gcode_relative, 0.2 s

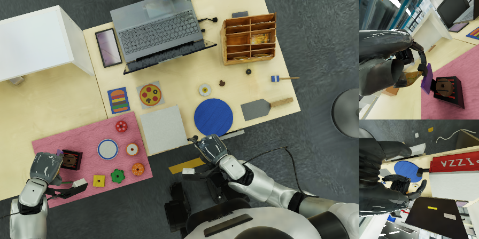R 279 -5 97, 18 30 -94, 94 22 25, 69, tips 23 95 133, 19 170 137, 2 107 74, -20 110 78, -39 109 74. L 409 496 152, 14 24 -96, -89 46 -1, 17, tips 56 -117 111, 57 -143 129, 28 -105 68, 7 -114 72, -12 -119 68. Camera 348 44 1263, 6 -2 -100, -34 -94 0

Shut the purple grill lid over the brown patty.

T1 G91 G1 X0.0 Y0.0 Z0.0 A0.0 B0.0 C0.0 S73.1
T2 G91 G1 X-8.0 Y-17.8 Z-18.6 A-1.1 B0.7 C0.0 S9.8
T2 M100 (thumb) 0.1 -1.3 -1.1
